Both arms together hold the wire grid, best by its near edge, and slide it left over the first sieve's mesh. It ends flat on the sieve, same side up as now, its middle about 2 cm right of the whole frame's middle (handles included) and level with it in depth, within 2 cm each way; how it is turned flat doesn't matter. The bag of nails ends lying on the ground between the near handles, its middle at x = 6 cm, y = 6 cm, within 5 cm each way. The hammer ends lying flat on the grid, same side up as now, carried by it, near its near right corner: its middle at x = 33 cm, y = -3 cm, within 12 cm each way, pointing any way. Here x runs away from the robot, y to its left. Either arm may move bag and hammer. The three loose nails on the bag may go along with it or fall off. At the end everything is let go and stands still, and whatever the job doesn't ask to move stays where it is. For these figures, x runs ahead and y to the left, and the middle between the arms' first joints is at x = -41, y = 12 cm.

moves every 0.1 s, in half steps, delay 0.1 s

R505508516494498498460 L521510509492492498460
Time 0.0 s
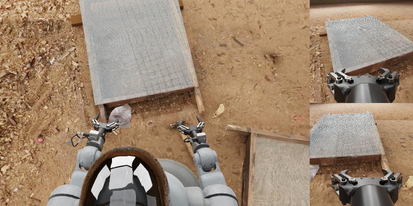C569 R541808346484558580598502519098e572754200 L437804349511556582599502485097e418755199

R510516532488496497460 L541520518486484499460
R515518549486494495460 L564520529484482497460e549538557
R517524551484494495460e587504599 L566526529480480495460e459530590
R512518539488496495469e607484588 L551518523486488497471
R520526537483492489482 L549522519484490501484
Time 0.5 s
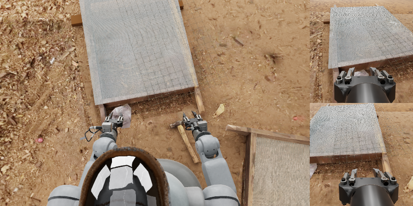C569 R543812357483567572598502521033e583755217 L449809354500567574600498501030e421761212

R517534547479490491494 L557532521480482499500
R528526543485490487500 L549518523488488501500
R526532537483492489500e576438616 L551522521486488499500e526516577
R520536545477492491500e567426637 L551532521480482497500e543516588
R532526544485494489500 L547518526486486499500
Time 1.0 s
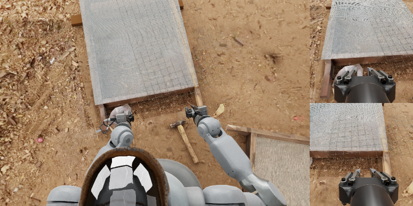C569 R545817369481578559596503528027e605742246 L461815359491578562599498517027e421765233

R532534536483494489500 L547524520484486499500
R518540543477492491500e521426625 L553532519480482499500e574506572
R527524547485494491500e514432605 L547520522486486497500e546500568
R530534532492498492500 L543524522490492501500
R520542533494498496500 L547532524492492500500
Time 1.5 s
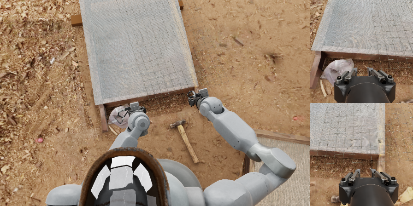C569 R550824379483586548595501532027e610729271 L472821364485585551596499529027e435766250

R514528545 L555526523492494498500e529490561
R512528543e484484547 L547532522494496502500e509488562
R510532540e483480551 L548532530
R514532535 L551538523
R509536526 L539536524e497482556
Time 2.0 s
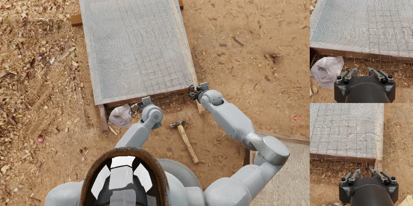C569 R553830390483586548595500532027e606727281 L487828370484587547595500532027e441764263

R503528524 L523534523
R501522520e484488533 L513530521
R501518516e488482533 L513528515
R504514508 L511514511
R502516502 L502514508
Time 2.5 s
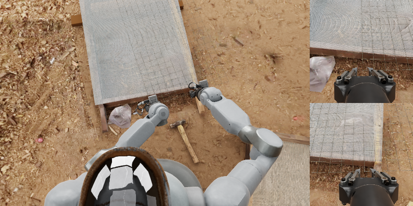C569 R553834395484586548595500532027e602726287 L491834375484587547595500532027e441760273

R496512506 L500514508e478486531
R498510508e493488518 L498516508e474484535
R498510506e493484520 L491510515
R502512504 L496514508
R500516502 L496514506
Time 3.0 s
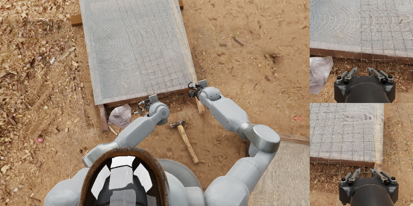C569 R553837396484586548595500532027e600725290 L491838377484587547595501532027e439758279

R498510504 L498510506e485488523
R500504502 L500504506e483488523
Re498490508 L494498508
Re500490508
hold
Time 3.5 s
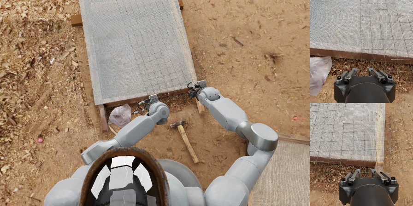C569 R552838396483586548595501532027e599724292 L492839377484587547595500532027e437756281

hold
hold
hold
hold
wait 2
R496516508 L498516506
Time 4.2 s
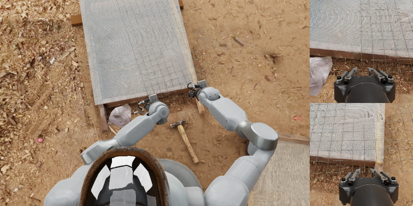C569 R552839396484587547595500532027e598725292 L491839377484587547595501532027e438756282

R495532516 L497532514
R489538517 L493538514
R491538511 L493532512e501486522
R492524504 L496520508e495486522
R494518504 L497514510
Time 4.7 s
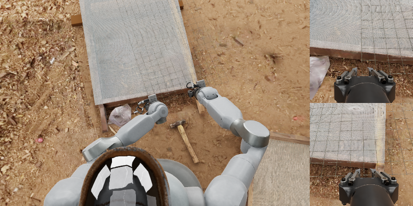C569 R552846400484586548595500532027e593727295 L490846381484587547595500532027e439754285

R492518506e481498517 L498516508
R494514504e485496515 L500512504
R496506500500498498474 L502504502502500500473
R496502498500500500474 L502500500502500498473e492494508
R494500498500500500483 L504500498500502498483e492494508
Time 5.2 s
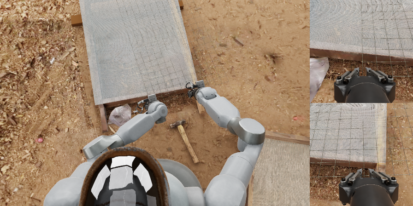C569 R552848400484587548595500532002e591727297 L490848381484587547595499532002e439753286

R496500500
hold
hold
R498484500 L500482500
R498468500 L500468500
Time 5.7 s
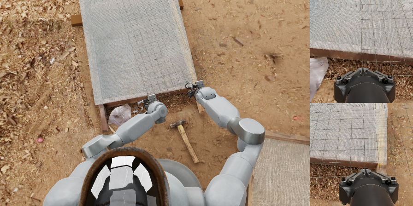C569 R551848400484587548595500532002e591727297 L490848381484587547595500531002e438753287

R500474502 L504474502
R500488502 L504490502
hold
hold
hold
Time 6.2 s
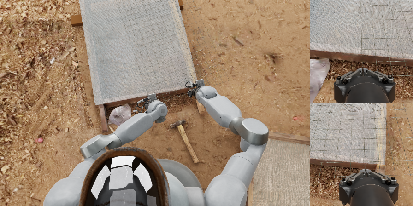C569 R551844400484587548595499532002e592726297 L490844381484587548595500532002e435753287

hold
R480498501 L482498503
R464498500 L464498504
R442498499500502502499 L442500503
R430500498 L430502502500502500499
R450502499 L452502501e454492502
R450500499500502500499 L452502501e456490502
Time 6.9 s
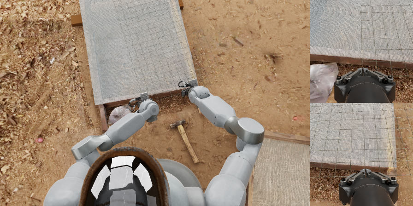C569 R539844400484586548595501531002e588727299 L477844382485587548595500531002e426752286

R444500499 L444498505500504502499
R434500500e469502520 L434498506
R434500500500502500499e467500522 L434500504
R432500498 L434500502500502498499
R434502498 L436502501
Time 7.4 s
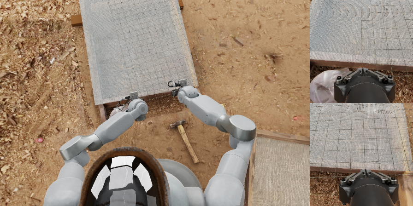C569 R525843400486586548596500528002e581729302 L463843384486586548596500528002e414750285

R434502498500502500499 L436502501500502500499
R434502498 L434500504500504500499
R434502498 L434500502
R436502499500502500499 L436502501
R436502499 L438502501500502500499
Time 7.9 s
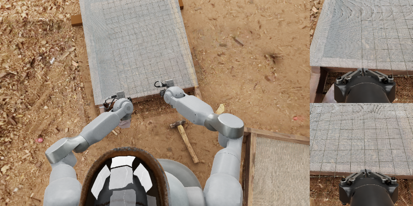C569 R511843400487586549596500527002e572732304 L449843385487586549597500526002e403747282

R438502497498502502499 L438502501
R448502499 L450504501498502500499e475496485
R460504498e465498512 L460506500e481498487
R464506498500502500499e467496512 L466506500
R470506500 L472506499
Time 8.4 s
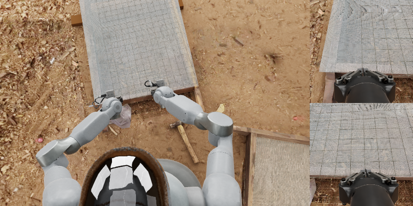C569 R498844400487587548597501524002e563733306 L435843386488587549597500524002e396745280

R480504499 L480506499
R484502499 L484504499500502500499
R484502499 L484504499
R482504497 L482504497
R484504499 L484504499
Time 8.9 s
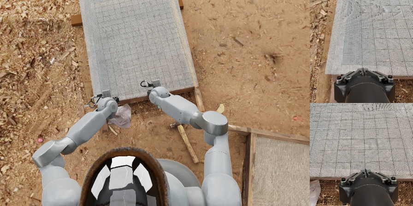C569 R493844400487586549597501524002e559733308 L431843387488586549597500524002e394744279

R484504499e480494509 L484506499
R488504499500502498499e484492509 L488506499
R494502498 L494504496
R496502498 L498504496e494494504
L500504498e494494504
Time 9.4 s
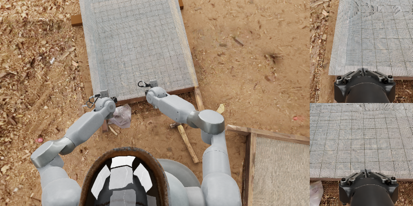C569 R491844400488587549597500523002e556732309 L429844387488586549597500524002e392743279

hold
hold
hold
hold
R500500500500500500515 L500500498500500500515
R500500500500500500515 L500500498500500500515
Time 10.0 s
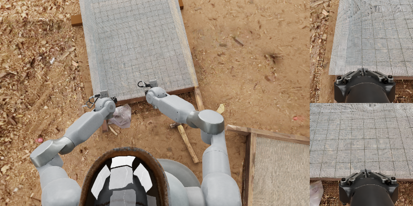C569 R491844400488587549597500523003e556732309 L429844386488587549597500524002e392742279

R500500500500500500512 L500500500500500500512
hold
hold
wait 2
R503480488 L502486492496508500500
R505462478 L503470484492518502500
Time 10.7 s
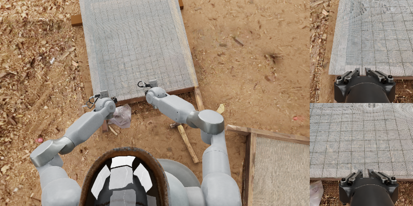C569 R491844400489587549597500523015e557732308 L429844386488587548597501523015e391742279

R514454461 L505466486492526504500
R523456451500496502500 L513470485490530505500
R522468457 L509482487492522504500
R530480454500496502500 L505482490494520504500e475458523
R535488444 L507484484490526505500e471450528
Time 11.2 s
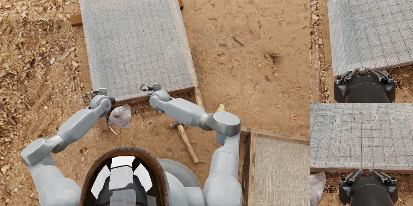C569 R496834389487586549597500525015e573730305 L430838381495591542600505501015e384735281

R543494444502496500500 L501482486492526506500
R541500442502494500540 L503486484492524504540
R545504440500494500540 L507492476490526505540e483458521
R545508442500496500537 L503490482492522504540e484452529
R545506444500496500518 L503492480490524507540
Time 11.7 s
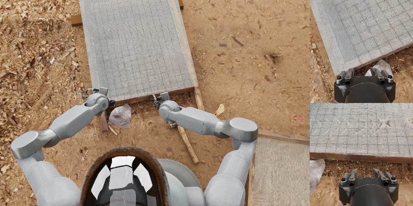C569 R507834376485586550596500529055e588728298 L430835377499593536597509479056e379724286

R545506440500496502507 L503496474488526507540
R543506444 L503496478490524505527
R545508442500496500500 L499496480492524504511
R545506440 L499502474490526507500
R545508442500496500500 L499502476490524507500e506446538
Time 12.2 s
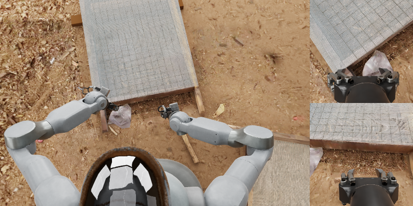C569 R516835364483585550595500531061e599726291 L431834371502596528591510459096e378713293

R543506442500494500500 L501502478490524507500
R545506440 L501506476490526507500
R543506442500496500500 L497506478490524505500
R543506440e539488452 L495508480490524505500
R545506440500496500500e541486448 L495510482490524507500
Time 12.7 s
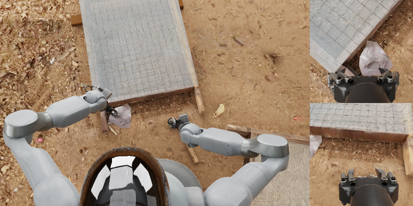C569 R528837349481585550594500535061e610721280 L431835365503598518578509438096e381702302

R543506444500496502500 L497512480492522506500
R543502448500496502500 L497514484492524506500e532470534
R547506439500496500500 L497516484490526507500e542466542
R545508442 L495512490490524507500
R543514442500496500500 L491518490490522507500
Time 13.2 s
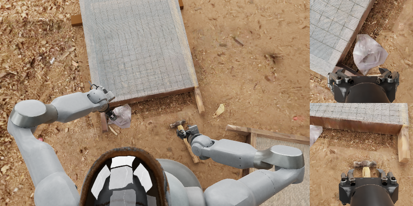C569 R538838336479584550592500538061e618717270 L432839360502600509562506422096e389696309

R541518442500494500500 L494524492490524507500
R541522444 L496520496492524506500e554482537
R530528454 L494520500494522506500e560480537
R518530465e503510478 L490518501494520506500
R516532471e501512482 L492520498492516506500
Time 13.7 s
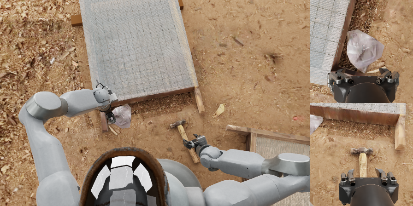C569 R546844324477584549591500541061e622714264 L431844357499600501544502410096e400694316

R513522485 L494516500494512504500
R508518496 L498520500498508502500e533504514
R502518494 L496522498e529504512
R500516494 L496518500
R500516494 L496516504
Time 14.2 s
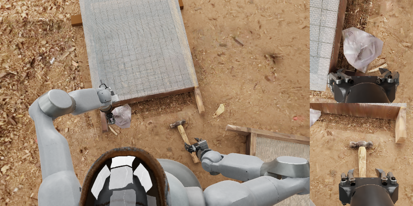C569 R548848322478584550591500540061e621717263 L431848358497600499539500408096e407695319

R498516494 L498518498
R498516492 L500518498
R500514494 L500516498e522504507
R500508496 L500510496e520500507
R500504498 L496502500
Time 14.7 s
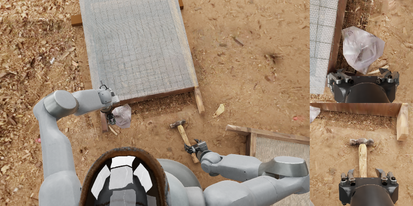C569 R547851321478584550591500540061e620718263 L431852356497600498539500408096e409697319

L498498506
hold
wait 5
R491518513
R479538527
R476548533
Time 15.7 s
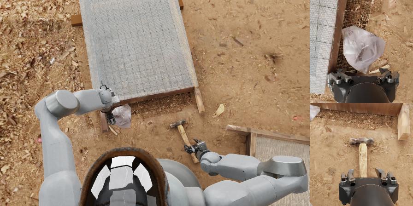C569 R546855323478584549591500541062e618721265 L431851357496600499539500408096e410697320

R480548535
R488540529
R491532524
R495516514500500500460
R498504508500500500460
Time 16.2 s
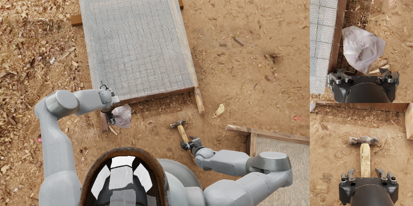C569 R542864328477584549591500541052e612728269 L431851357496600499539500408096e410697320

R500498504500500500460
R500498504500500500468
R500498504500500500469
R500498504500500500469
R500498504502500500469
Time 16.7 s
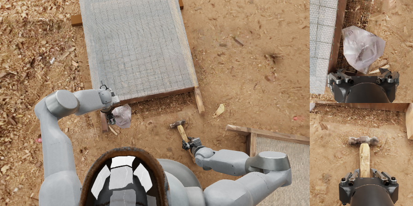C569 R543864328478584549591500541032e612728269 L431851357496600499539500408096e410697320

R498484506
R498468508
R495448514
R495436520
R493428524e525470483
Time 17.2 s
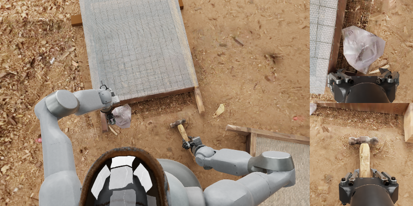C569 R543857329478585549591500542032e614725268 L431851357496600499539500408096e410697320

R493426522e525470479
R495450518
R495478512
R496494506
R496494506
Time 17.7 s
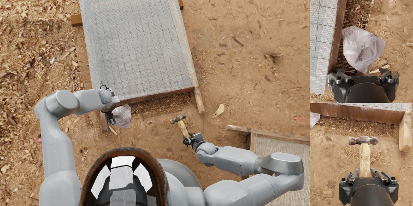C569 R542849331478584549591500542032e618721266 L431851357496600499539500408096e410697320

R498494506
R498494506
R496494506
R498496504
R498496504
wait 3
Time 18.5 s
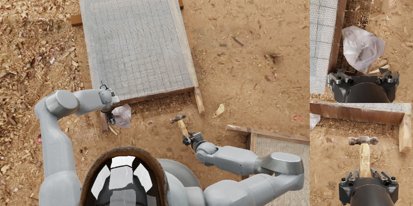C569 R542848332478584550591500541032e618720266 L431851357496600499539500408096e410697320

hold
R497480522500502500490 L498516500
R494460544500504500490 L498532502
R494464540 L498526498
R492466540502502502490 L498518500
R494468540500504502490 L498518504
R489452563 L500526498
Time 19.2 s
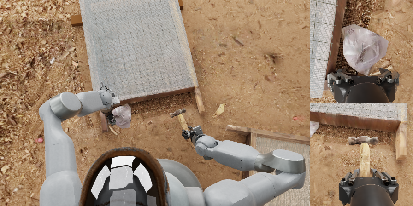C569 R541840341479584550592500539032e618719269 L430857358496600499539501408096e412702319

R488458569502504500490 L502524494
R486468569 L502518494502500500500
R486474571502504502490e485516517 L502516494
R494484546e490514507 L502510492
R494492546 L502510492504500502500
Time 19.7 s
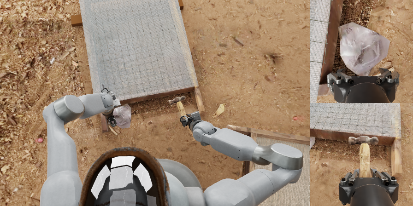C569 R539831358480582553593500536032e615719274 L430862356496600500539501408096e413706318

R491500557500504500490 L502508494506500504500
R490492579 L505512482504500502500
R491494553 L503508486
R493500550500504500490 L503506488
R491506559 L506506494502500500500
